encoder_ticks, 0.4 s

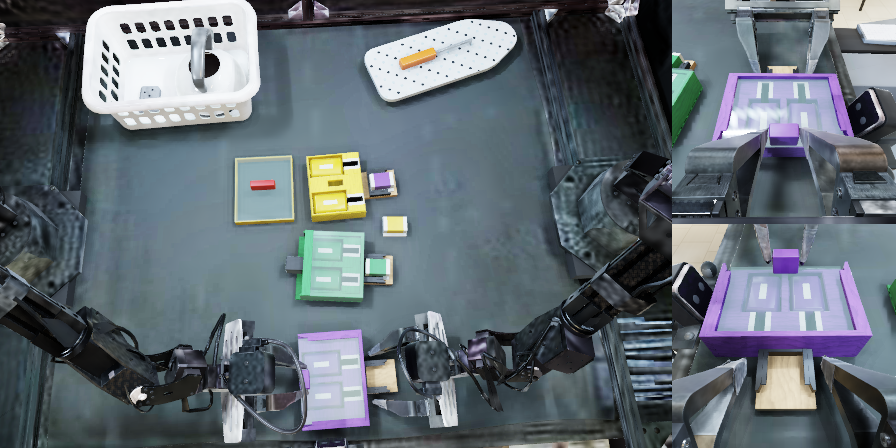R joints 44 24 41 60 -43 -25, -220 -71 20, -2 85 -53, 100 2 -1, 61. L joints -41 20 34 -72 -35 41, -220 40 49, -1 -82 -57, -100 0 3, 25. Camera -279 -7 831, 34 -2 -94, -6 -100 0
2554,2320,2510,2734,1560,1764,61,1587,2280,2434,1225,1652,2511,25

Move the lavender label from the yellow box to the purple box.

2555,2278,2524,2768,1578,1725,62,1588,2283,2432,1225,1652,2513,0
